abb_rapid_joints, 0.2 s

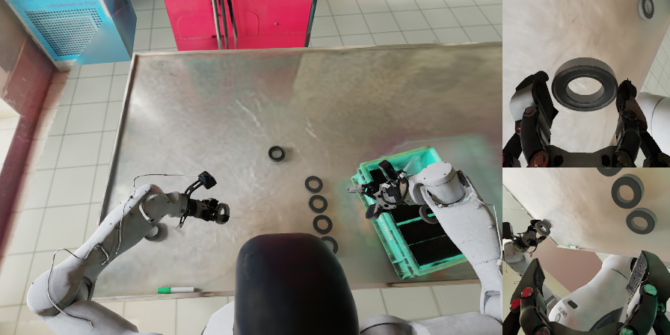R joints 68 -13 -57 -96 62 42 69, 395 -314 222, 15 64 -75, -53 -59 -61, 101. L joints 1 -29 3 -97 -25 -21 -50, 418 132 127, 4 -76 -65, -68 -50 54, 74. Camera 72 38 1096, 47 -2 -88, -6 -100 -1
T_ROB_R: MoveAbsJ [67.9,-12.9,-56.9,-95.8,62.4,41.9,68.5], vmax, fine, tool0;
T_ROB_R: g_MoveTo 101.1;
T_ROB_L: MoveAbsJ [0.7,-29.4,2.5,-97.1,-25.5,-21.4,-50.1], vmax, fine, tool0;
T_ROB_L: g_MoveTo 74.1;

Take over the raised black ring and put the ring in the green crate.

T_ROB_R: MoveAbsJ [60.3,-14.7,-53.3,-100.6,80.5,41.3,56.5], vmax, fine, tool0;
T_ROB_R: g_MoveTo 102.1;
T_ROB_L: MoveAbsJ [5.2,-29.7,-1.1,-98.7,-28.2,-24.2,-44.4], vmax, fine, tool0;
T_ROB_L: g_MoveTo 59.9;
